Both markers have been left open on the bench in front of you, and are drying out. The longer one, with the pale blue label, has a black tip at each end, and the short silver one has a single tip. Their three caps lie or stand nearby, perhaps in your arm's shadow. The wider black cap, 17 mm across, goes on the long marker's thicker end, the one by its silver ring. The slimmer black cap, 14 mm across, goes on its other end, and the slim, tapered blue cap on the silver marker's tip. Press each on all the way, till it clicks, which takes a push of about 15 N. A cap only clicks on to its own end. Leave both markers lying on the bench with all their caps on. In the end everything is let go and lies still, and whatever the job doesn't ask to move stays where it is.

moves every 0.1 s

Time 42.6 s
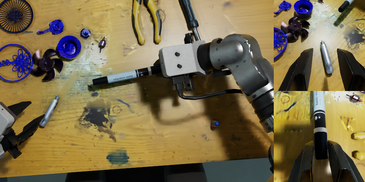C585 R515673274429569490481495598016e566630237 L460666255557560555575489435033e424599209

R506506499496500499490 L499505487502492502500
R505506499497500499490 L498506487501492502500
R504506500497500499490 L499507485500492501500
R503506500 L499506486500493501500
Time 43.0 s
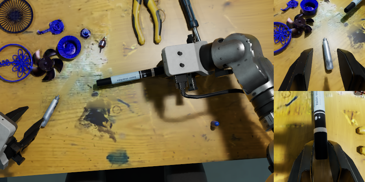C585 R516676273429570487481498598016e566630238 L459667253550559563581494442033e424600208

R503506500498500500490 L500506486500493501500
R504504500 L500506488500495501500
R503503500 L501507488499496500500
R502502500 L500508488498497500500
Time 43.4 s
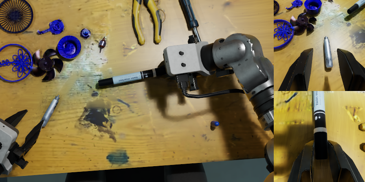C585 R517677273429569487481500598016e565630238 L458667252545558568584497447033e424601206

R501502500 L500509487497497501500
R501503500 L500509488497497501500
R501503500 L500509487497497501500
R501503500 L501509487497498500500
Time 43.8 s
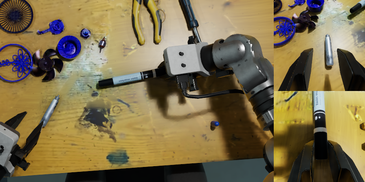C585 R517678273429569486481500598016e565631238 L458668252542557570586498450033e424603205

R502503500 L501509487497498500500
R502503500 L500509487498498501500
R502503500 L500509487498497501500e501505489
R501503500 L500509487497497501500
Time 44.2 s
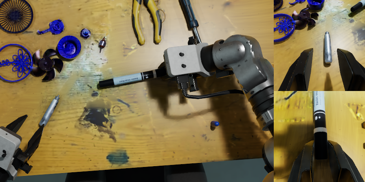C585 R517679273429569486481500598016e564631238 L458670250539557572588499452033e424604203

R501503500 L500507490498498501500
R501503500 L501506491498498501500
R501502501 L501507490
R501502501 L501507490497499500500
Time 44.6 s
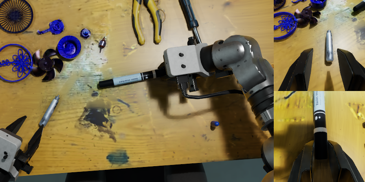C585 R517679273429569486481500598016e564631238 L457670250537556574589501454033e424605201

R502502500 L502506490497500500500
R502502500 L501506489497500500500
R502502500 L501506490496500500500
R502501500 L501505490497500499500
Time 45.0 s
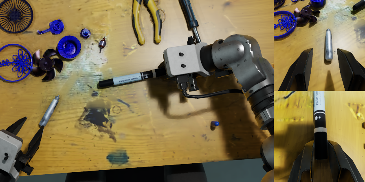C585 R517679273429569486480499598016e564631238 L457671249537557573589501454033e424606201

R502501499 L501504492
L501502495
L501501497
L501501498
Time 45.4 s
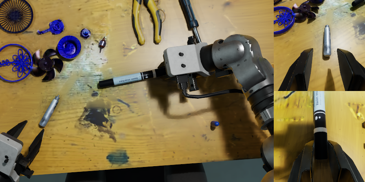C585 R517679273429569486480500598016e564631238 L457671248537558573589500455033e424606200

hold
hold
hold
hold
R500501500499501499519
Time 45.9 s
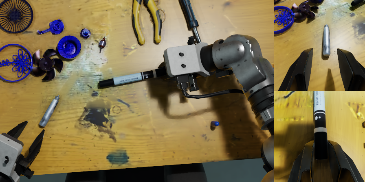C585 R517679273429569486480500598018e564631238 L458672248537558573589500454033e424606200

R500501500499501499519
R500501500499501500514
hold
hold
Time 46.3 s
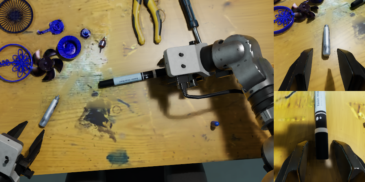C585 R517679273429569485480500598033e564631238 L458672248537558573589500454033e424606200

hold
hold
R509491497500500498500
R519480493501500496500
R519478489503498490500
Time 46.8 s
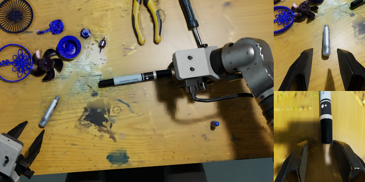C585 R523678270434574486481502598034e569628236 L458672248537558573589500455033e424606200

R510477489505496487500
R509483487506495483500
R512488484507496481500
R512490483507496481500
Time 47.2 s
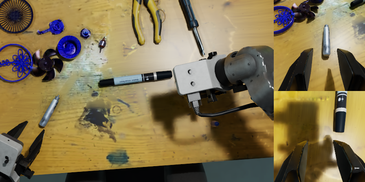C585 R529673264453587486477503597034e575622233 L458672248537558573589500455033e424606200

R512491483507496481500
R513492483508495480500
R514493483508495480500
R515494483509495480500
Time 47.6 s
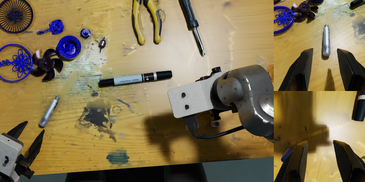C585 R534671258477597492472502596034e578617233 L458672248537558573589500455033e424606200

R515495482508496480500
R514496483508496481500
R513497484507497483500
R511499487506497486500
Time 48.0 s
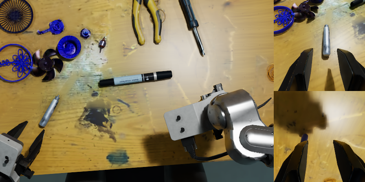C585 R539670252501600499468501595034e577616236 L458672248537558573589500455033e424606200

R509500489504498490500
R507501490503498493500
R505501491502498495500
R503501493503498496500
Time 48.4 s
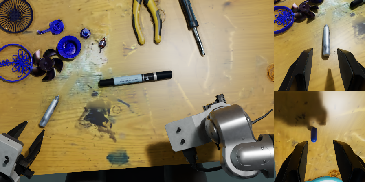C585 R542670248511599502467501594034e575616238 L458672248537558573589500454033e424606200

R503501493503498496500
R504501493502498495500
R503501493502498496500
R502500495
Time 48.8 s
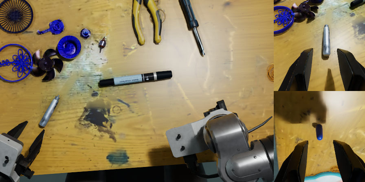C585 R544671246517598505466501594034e573616241 L458672248537558573589500454033e424606200

R500500497
hold
R497500500
R497500500
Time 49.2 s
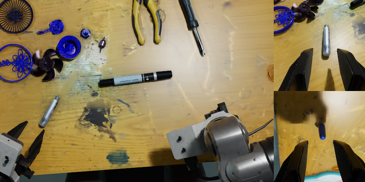C585 R544671246517598505466501594034e573616242 L458672248537558573589500454033e424606200

R497500501
R498499501
R498499501
hold
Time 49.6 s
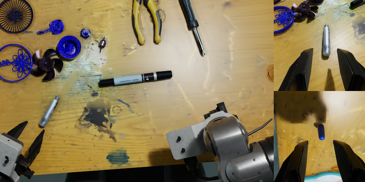C585 R544671246517598506466501594034e573616242 L458672248537558573589500454033e424606200

hold
hold
R500504501 L503503503
R501507501 L505506505
R503509501 L506508506
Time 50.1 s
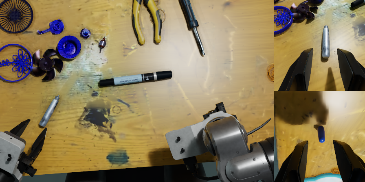C585 R544672246516599505465501594034e573617241 L459673249537557573589499455033e424608200

R502506502 L503506503
R502505502499500499500 L502506502
R503505500 L502507503
R503506499 L503507505
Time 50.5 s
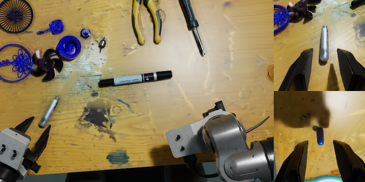C585 R544674246516599505465501594034e574618239 L460675250537558573589499455033e425611199

R503506500 L502507504
R503505501 L502506504
R502505500 L502505504499501501500
R502504499e503503493 L501504503
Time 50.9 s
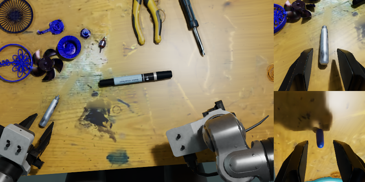C585 R544675247516599505465501594034e574618238 L461677251538558572589499454033e425613199

R502504499e503503492 L501504502
R502503502 L501504503
R501503503 L501503504
R502504501 L501503503
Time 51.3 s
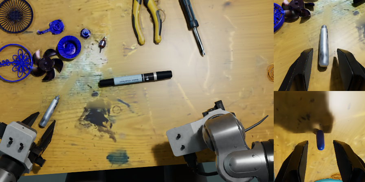C585 R545676247516599505465501594034e575620236 L461678252538558572589499454033e426615199

R502504499 L501503503
R502504499 L501503503
R502504499 L501503503
R502504499 L501503503
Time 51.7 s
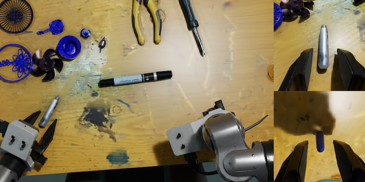C585 R545677247516598505465501594034e575620236 L462679253538559572589499454033e426616199

R502503499 L500502503
R502504498 L500502503
R502504498 L501502503
R502504498 L501502504
